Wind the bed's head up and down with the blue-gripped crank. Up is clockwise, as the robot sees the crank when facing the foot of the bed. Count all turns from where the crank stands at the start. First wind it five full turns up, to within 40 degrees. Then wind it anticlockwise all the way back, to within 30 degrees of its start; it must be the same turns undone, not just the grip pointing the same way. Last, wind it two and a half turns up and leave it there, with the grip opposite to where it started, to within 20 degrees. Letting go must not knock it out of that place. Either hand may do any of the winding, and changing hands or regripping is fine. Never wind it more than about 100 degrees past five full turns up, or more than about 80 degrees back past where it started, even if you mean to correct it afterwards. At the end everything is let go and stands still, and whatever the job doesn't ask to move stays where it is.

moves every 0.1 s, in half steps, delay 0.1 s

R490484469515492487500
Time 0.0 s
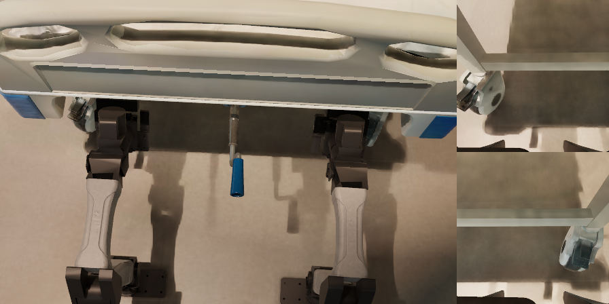C570 R566849389504567574600501494074 L440849392502567574600502496074

R481466439527482473500
R469450402546468456500
R462438386555460445500
R459432392559452435500
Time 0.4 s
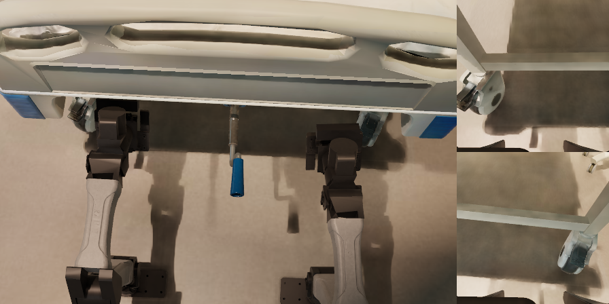C570 R562842378502552585599489504074 L440849392502567574600502496074

R461426404556450429500
R464418420548448426500
R465410430542450424500
R471402442534450422500
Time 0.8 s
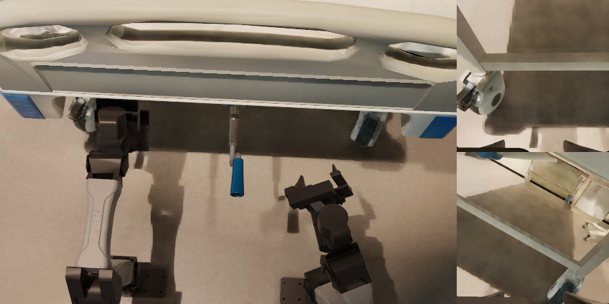C570 R552826359483520596587456525074 L440849392502567574600502496074

R473388443530450419500
R478378451532452418500
R470384460530452413500
R457402476531458405500
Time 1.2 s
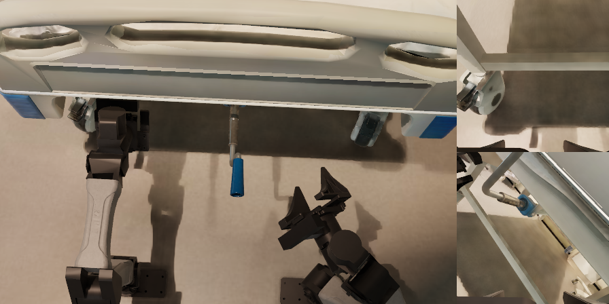C570 R544801349456506589559427534074 L440849392502567574600502496074

R445412485535460400500
R440426491541468402500
R444436493547478406500
R450452491546484416500
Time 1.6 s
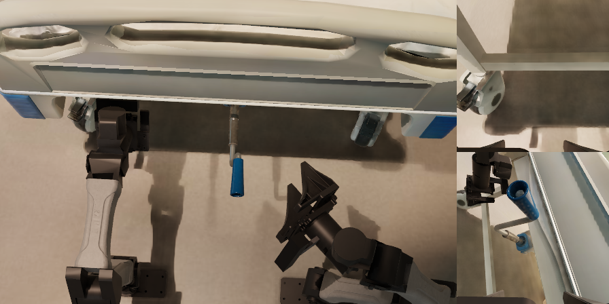C570 R534781344436508576520406528074 L440849392502567574600502496074

R454460492546490426500
R470476498539498440500
R478484499534502452500
R490496501524504465500
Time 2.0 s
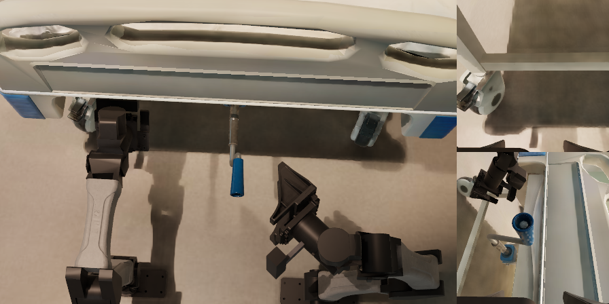C570 R526772342432512572492401508074 L440849392502567574600502496074

R494504502515504475500
R498508504509504480500
R496510502505502484500
R492512500503500486500
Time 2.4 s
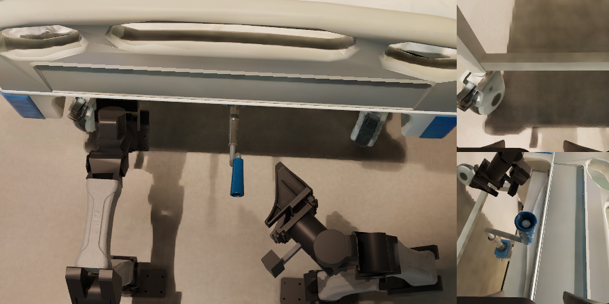C570 R526770342434512574484401501074 L440849392502567574600502496074

R490512499503502488500
R488514499503502488500
R488514499503500488500
R488514499503500488500
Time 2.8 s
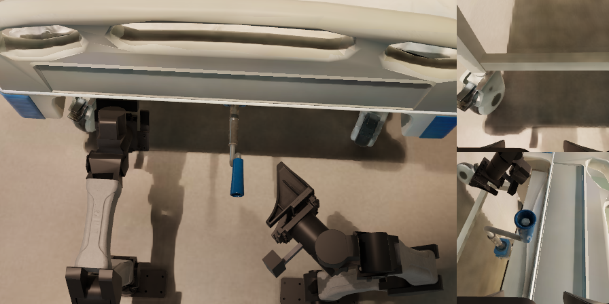C570 R527770342434511574484401501074 L440849392502567574600502496074

R486514499503500488500
R462520498501498482500
R438524499499496476500
R406530497498492470491
R386538496498488464491
R388544496498488468492
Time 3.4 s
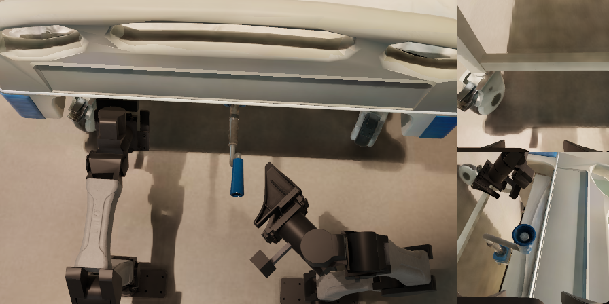C570 R519770342434516573478402501064 L440849392502567574600502496074

R400544497497488472500
R426536498499492482492
R452524500499494490500
R476512501500496496487
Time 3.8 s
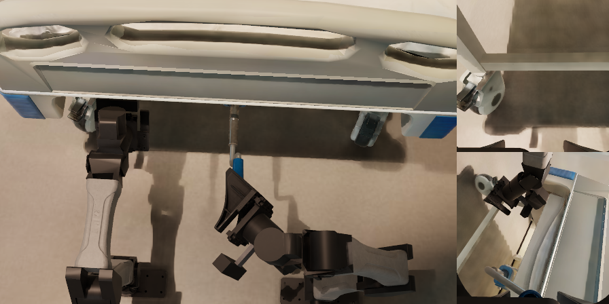C570 R504776341433525570466406501057 L440849392502567574600502496074

R488510501500498494490
R490512499500498494460
R490514499500498492460
R490510499500498494466
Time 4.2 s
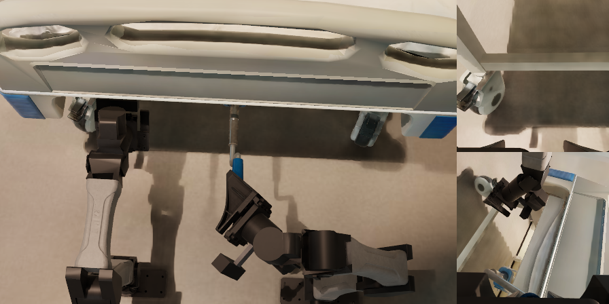C570 R504776341433526569465406501029 L440849392502567574600502496074

R488500501500500500476
R488500501502498500477
R488500499502498500477
R488500499
R488500501
R488500501
R488500499
R488500499
R488500501
R488500501
R488500499
R488500499
R524502499
R562506499502500502490
R598540497500498492490
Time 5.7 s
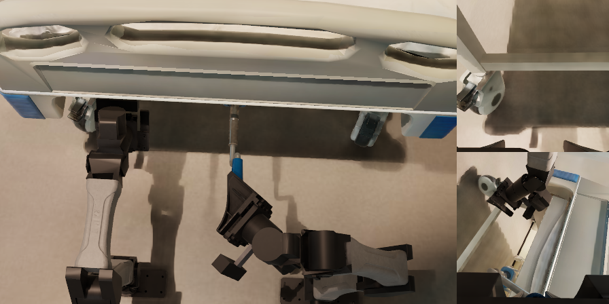C570 R504777341433526569464407501023 L440849392502567574600502496074

R628574494501498478490
R620626496500500468490
R600664497500502460490
R552686499498504464490
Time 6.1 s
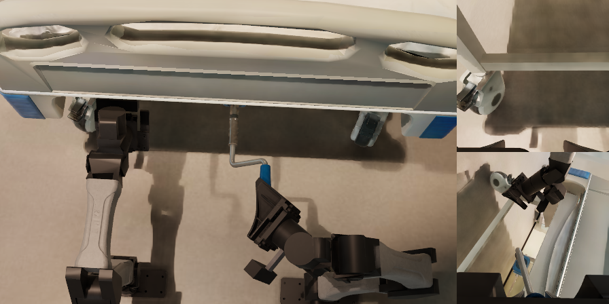C570 R520787341433529568460408500023 L440849392502567574600502496074

R510694501498506468490
R458676504497506480490
R426660504497506488490
R386622504496504498490
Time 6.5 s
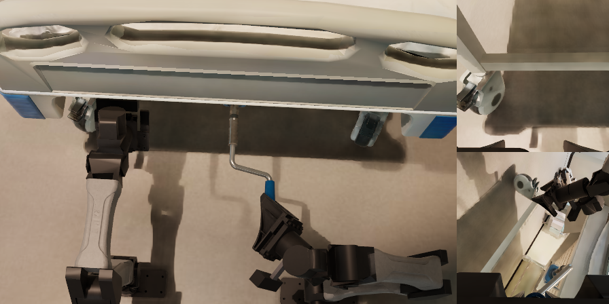C570 R520812340435533569453412499023 L440849392502567574600502496074

R356592505496504508490
R336540506495502518490
R319496507496500530490
R335434508498500542490
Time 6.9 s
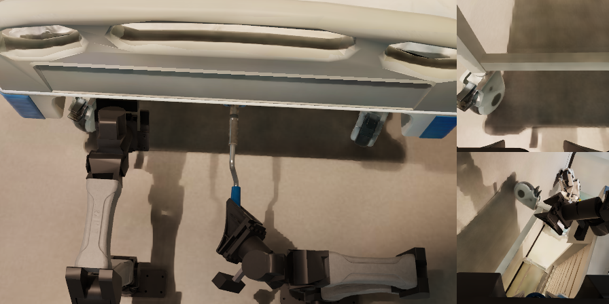C570 R500822341436531570455411499023 L440849392502567574600502496074

R353388507498498546490
R392350505498498544490
R424326504500496542490
R476316503500496534490
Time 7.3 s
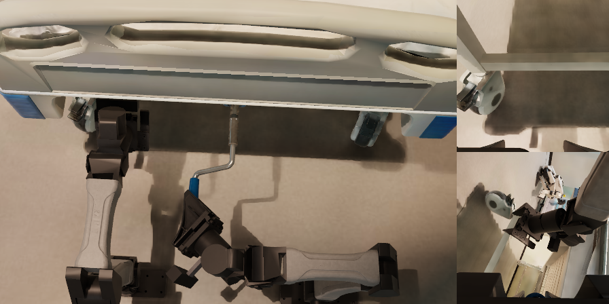C570 R480808342433521571470405501023 L440849392502567574600502496074

R514318501501494524490
R560346499501494510490
R588366498502494502490
R618404498502494494490
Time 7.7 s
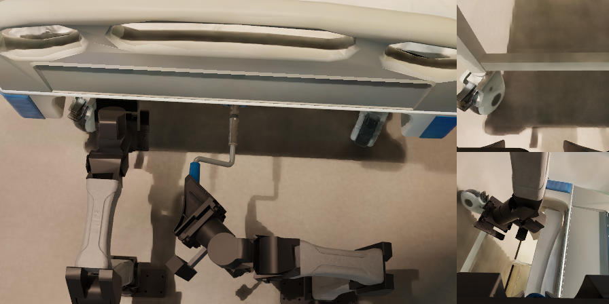C570 R484784342432518571476403502023 L440849392502567574600502496074

R646432495503496490490
R666480494503498486490
R689522493501498478490
R680582495502500468490
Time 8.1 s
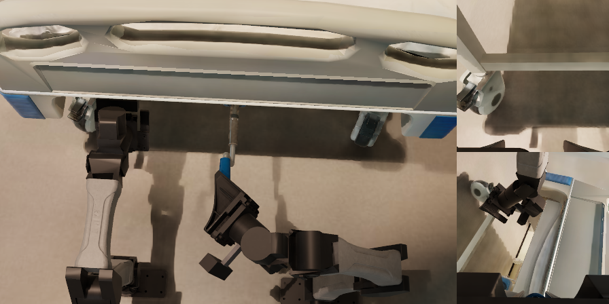C570 R501777341432524569468405501023 L440849392502567574600502496074

R654632496500502460490
R602668499500504462490
R560688499500504462490
R504690502498504470490
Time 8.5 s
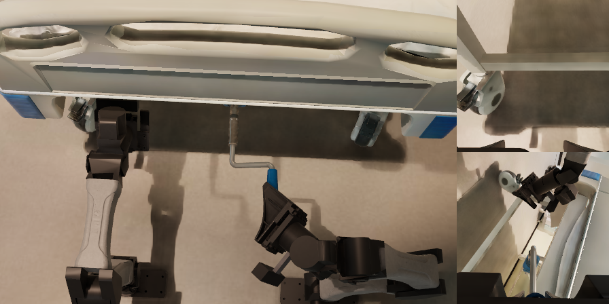C570 R522794340434531568457410499023 L440849392502567574600502496074

R462682502497506478490
R418650504497506490490
R386630504498504498490
R357584507498504508490
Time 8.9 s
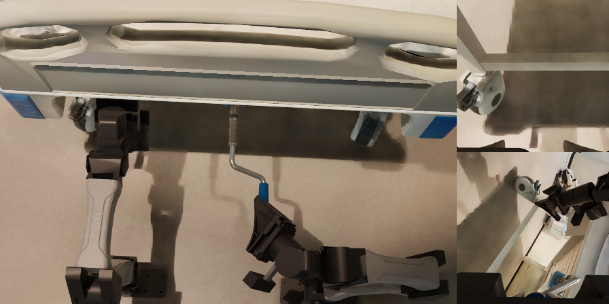C570 R516816340435533569454411499023 L440849392502567574600502496074

R334546506497502518490
R327488507497500528490
R329438507498500540490
R361384507498498542490
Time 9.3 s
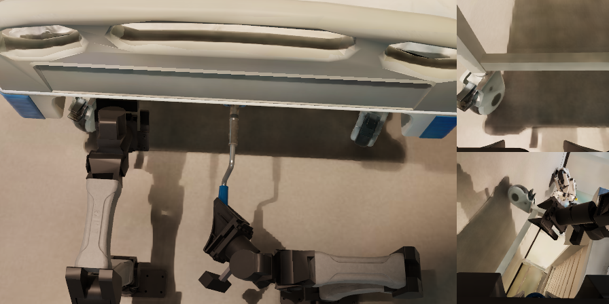C570 R494821341435529570459409500023 L440849392502567574600502496074

R386350506500498544490
R434328505500496538490
R470310504500496536490
R520322501501496522490
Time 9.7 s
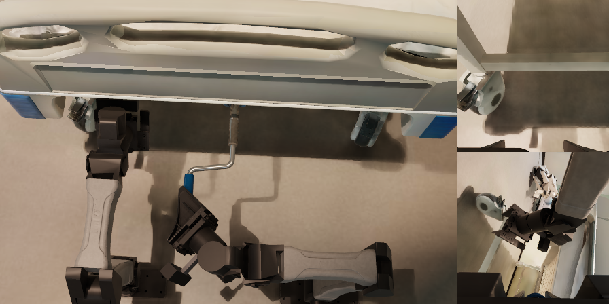C570 R478801342432519571475403501023 L440849392502567574600502496074

R556336501501496512490
R592374499502494500490
R618398498502494496490
R646438495502496492490
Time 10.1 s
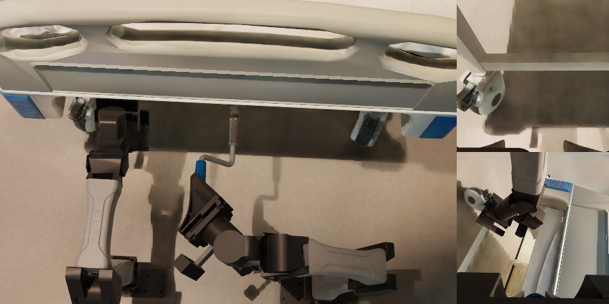C570 R487781342432521570472404502023 L440849392502567574600502496074

R674472495503498486490
R689528493503500478490
R686580495502500466490
R646634497502502462490
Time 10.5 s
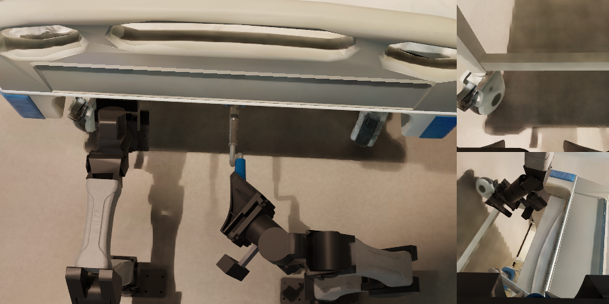C570 R509779341432526568466406501023 L440849392502567574600502496074

R608668497500504458490
R552686501500504464490
R508692502500504468490
R456676504497504480490
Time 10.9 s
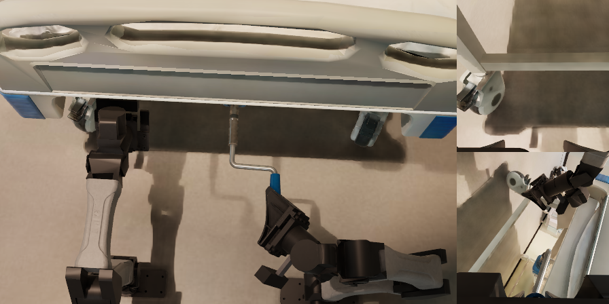C570 R523801340435533568454411499023 L440849392502567574600502496074

R420658502497504488490
R392616505498504500490
R372582506497504512490
R378538506497502518490
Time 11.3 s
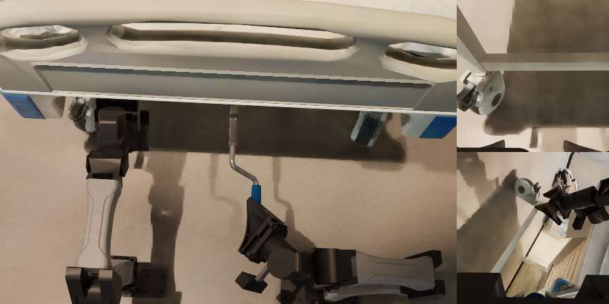C570 R512819340435532569455411499023 L440849392502567574600502496074

R386504504497502524490
R424492502497500522490
R456490502497500518490
R478494501497498512490
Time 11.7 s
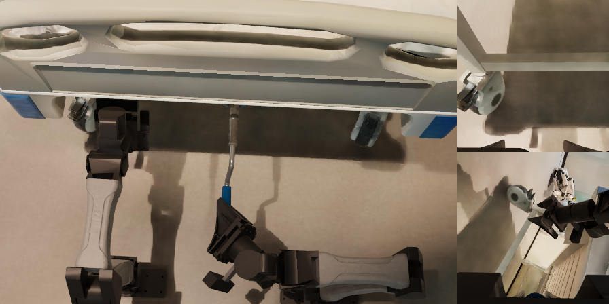C570 R498823341435529570459409499023 L440849392502567574600502496074

R484494501497498510490
R484496501497498510490
R484494501497498510490
R484494501497500510490
R484494501497500510490
R484494501497500510490
R460494502497498510490
R436494503498498508490
R404458503497498518490
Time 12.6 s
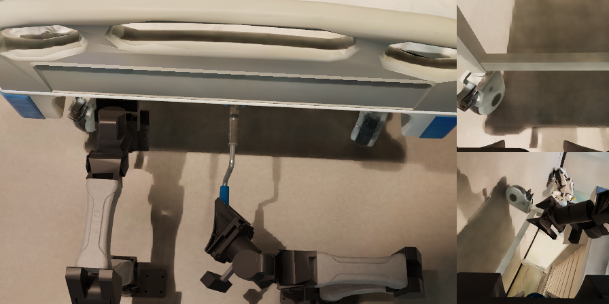C570 R496822341434528570460408500023 L440849392502567574600502496074

R382424506499500528490
R392376507498498536490
R410346505500498538490
R458328504500496532490
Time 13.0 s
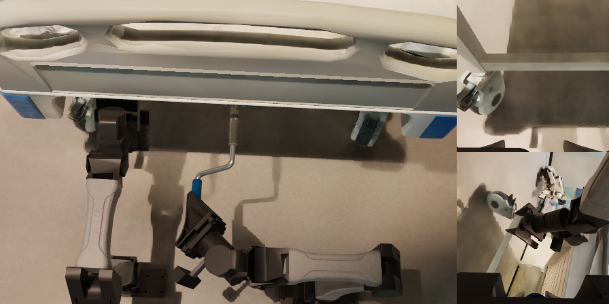C570 R481810342433521571470405501023 L440849392502567574600502496074

R492318502501496526490
R540340500501494510490
R572356500502494502490
R606390497502494496490
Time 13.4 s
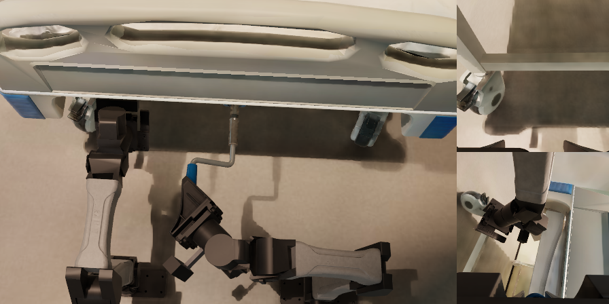C570 R482786342432518571477403502023 L440849392502567574600502496074

R638408497502496494490
R664454494503496488490
R693492494503498482490
R697554494503500474490
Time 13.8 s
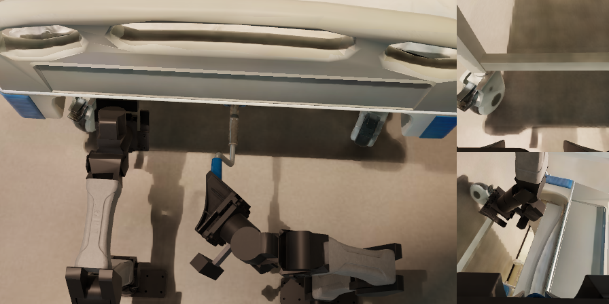C570 R497777342432524569469405502023 L440849392502567574600502496074

R682610495502500462490
R632658499502502458490
R588686498500504456490
R530696502500506462490
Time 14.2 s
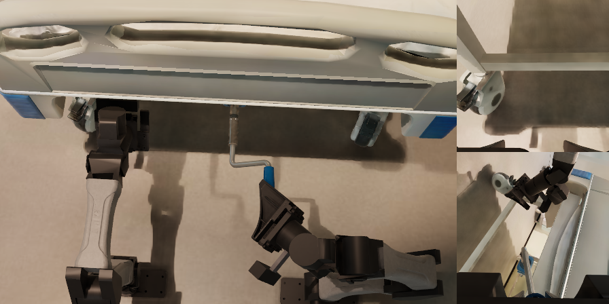C570 R521790340432529568461408500023 L440849392502567574600502496074

R486696501500506466490
R438668505499506480490
R402646505499506490490
R370600505498506504490
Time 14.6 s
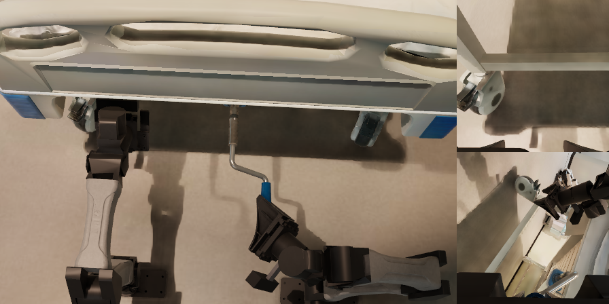C570 R518815340435533568453412499023 L440849392502567574600502496074

R343564506497504514490
R331506508497502524490
R329458507498500536490
R357402507498498540490
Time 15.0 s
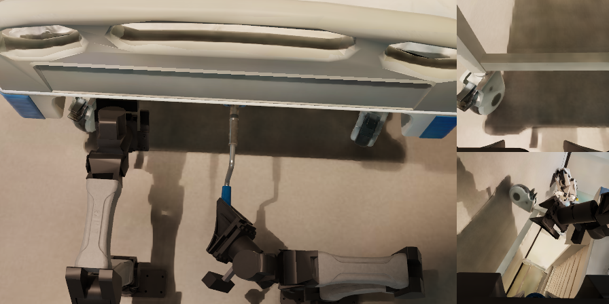C570 R495822341435529570459409500023 L440849392502567574600502496074

R380364506500498542490
R424340504500496536490
R456320504500496534490
R508324502501496522490
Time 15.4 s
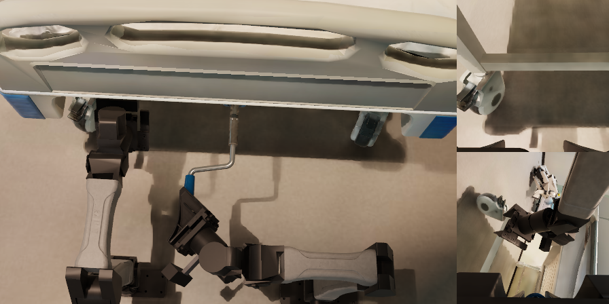C570 R478802342432518571475403501023 L440849392502567574600502496074

R544334500501494512490
R582368498502494500490
R610388498502494496490
R644424497502496492490
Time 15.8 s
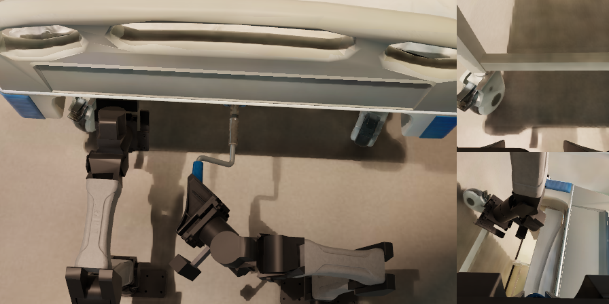C570 R486782342432520570474404502023 L440849392502567574600502496074

R672456495503498486490
R687512493503498480490
R697562494504500470490
R668624496502502462490
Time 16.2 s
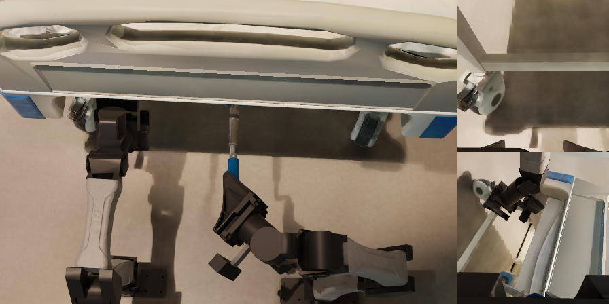C570 R505778341431524568468405502023 L440849392502567574600502496074

R630666499502502454490
R570688500500504458490
R526702501500506460490
R472688503500506470490
